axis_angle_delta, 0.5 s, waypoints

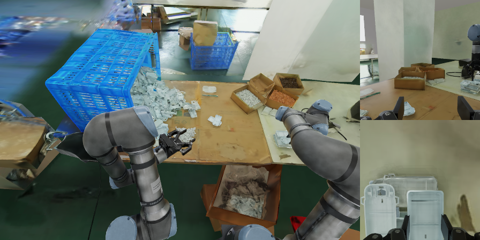R 555 -633 75, 0 0 -100, -100 -1 0, 43. L 450 4 223, 64 -77 0, -77 -64 0, 71. Camera -61 47 982, 63 1 -78, 5 -100 2

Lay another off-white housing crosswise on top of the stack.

right position: -0.1 -0.3 -0.7; rotation: 0.15 0.35 -0.92 0.3; gripper: 0.3
left position: 0.0 0.0 0.0; rotation: -0.77 0.44 0.46 0.4; gripper: 7.0
